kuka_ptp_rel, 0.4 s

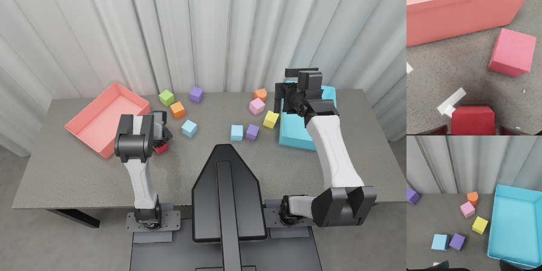R joints 0 72 72 -41 1 0, 340 -251 348, 76 -2 -65, -1 -100 1, 73. L joints -3 116 51 2 -21 -37, 371 267 46, 44 34 -83, 63 -77 1, 73. Camera -179 47 1062, 50 1 -87, -3 -100 -2

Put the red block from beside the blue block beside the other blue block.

L: PTP_REL {A1 -0.03, A2 1.79, A3 0.10, A4 1.17, A5 -0.19, A6 -0.06}
L: GRIP(33.5)
